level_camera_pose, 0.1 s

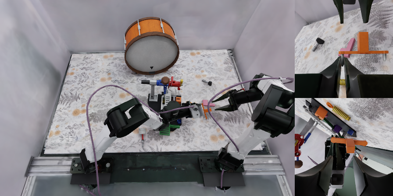R 333 743 395, -69 71 14, 33 49 -80, 36. L 253 768 406, 94 3 33, 28 47 -84, 6. Camera 853, -2 86 51, 100 2 0
R583686349431571514533549420036 L563692352594503533528547416006

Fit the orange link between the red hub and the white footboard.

R583686347430570510533545417036 L561692352593501537533545417000
